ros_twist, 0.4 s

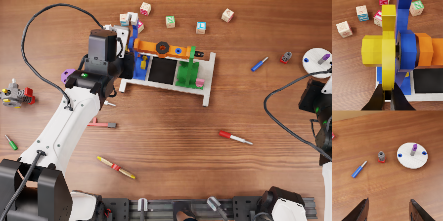R 298 -345 237, 75 -24 -61, -30 -95 0, 40. L 424 158 172, 68 -16 -71, -22 -98 1, 8. Camera 37 35 886, 30 0 -95, -1 -100 -1

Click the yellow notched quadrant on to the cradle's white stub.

right_twist: {linear: {x: 0.000, y: 0.000, z: 0.000}, angular: {x: 0.00, y: 0.00, z: 0.00}}
right_gripper: {position: 0.039}
left_twist: {linear: {x: -0.005, y: -0.018, z: 0.000}, angular: {x: 0.00, y: 0.00, z: 0.00}}
left_gripper: {position: 0.000}
